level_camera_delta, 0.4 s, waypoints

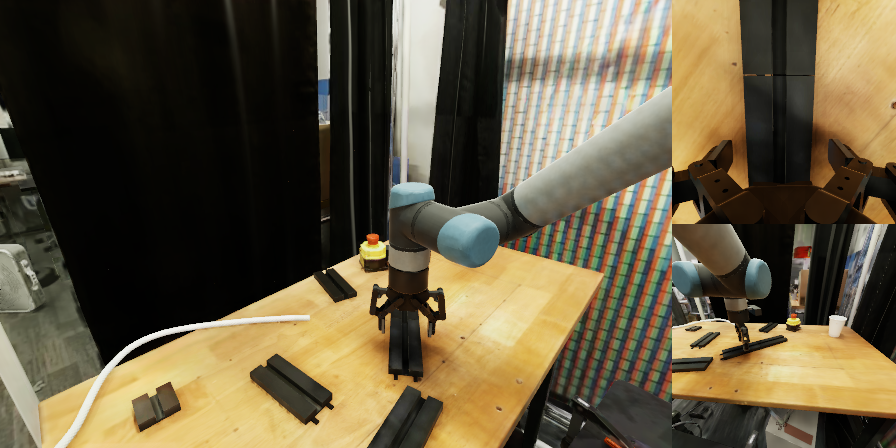R 125 443 557, 0 100 0, 98 0 -18, 85. Camera 477, -1 34 94, 100 4 0

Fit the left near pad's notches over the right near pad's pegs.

R500481501501500500501
